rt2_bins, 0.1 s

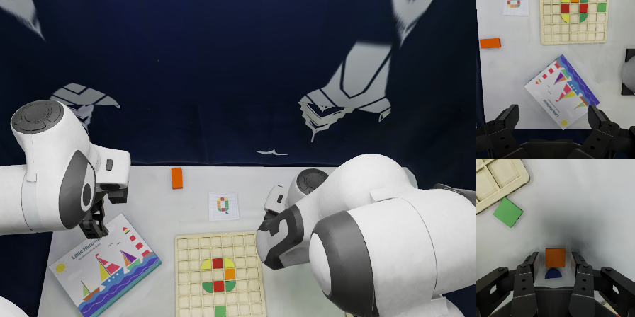R 340 -189 21, 0 0 -100, 89 -46 0, 40. L 321 231 298, -3 -1 -100, -100 1 3, 85. Camera -9 -18 1103, 48 -3 -88, -6 -100 0

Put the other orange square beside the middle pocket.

0 128 128 128 128 128 128 144 128 128 128 128 128 128 0
